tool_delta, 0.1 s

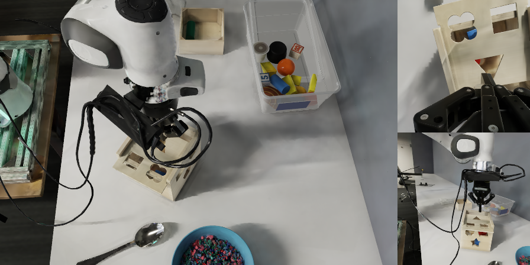R -73 707 359, 1 100 -7, -75 6 65, 0. Camera 884, 0 89 46, 100 0 0

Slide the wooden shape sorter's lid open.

R499527499496496483500
